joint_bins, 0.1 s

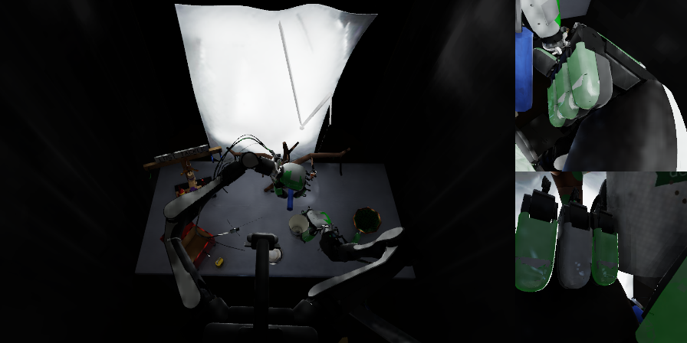R joints -61 -45 37 40 56 -58, 353 -160 91, 10 89 -44, -99 10 -1, 67, tips 37 118 70, 41 24 77, 23 75 5, 37 73 -8, 46 76 -27. L joints -15 -92 86 125 -57 -56, 392 -101 308, -37 -7 -93, -4 -99 9, 20, tips 22 -94 80, 22 -48 82, 17 -74 18, 35 -74 8, 51 -73 -3. Camera -157 2 1291, 56 2 -83, 4 -100 0

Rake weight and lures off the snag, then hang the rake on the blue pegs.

121 129 127 123 132 132 65 128 128 128 128 128 128 128 128 128 128 128 128 128 128 128 128 128 128 128 128 128 0 128 128 128 128 128 128 128 128 128 128 128 128 128 128 128
